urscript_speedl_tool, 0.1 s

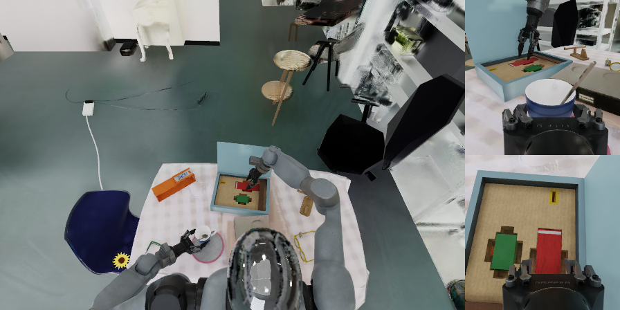R 101 1194 756, -37 93 5, 7 -2 100, 57. L -121 1171 447, 73 34 60, 64 -1 -77, 74. Camera 1258, 1 78 63, 100 -1 0

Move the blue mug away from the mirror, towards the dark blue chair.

speedl(in_tool([0.026, -0.042, -0.007, 0.16, -0.16, -0.94]), a=5) # right
rq_move(83) # right
speedl(in_tool([-0.027, -0.233, -0.055, 0.26, 0.02, -0.03]), a=5) # left
rq_move(170) # left
